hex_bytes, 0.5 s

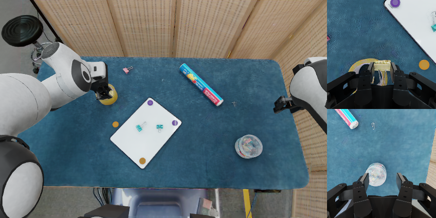R 432 570 225, 0 100 0, 100 0 2, 50. L -258 750 381, 27 96 5, 15 1 -99, 29. Camera 861, 1 93 37, 100 -1 0

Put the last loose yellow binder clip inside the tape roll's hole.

80080080080080080068C76A7757DD7EF81284DFFF
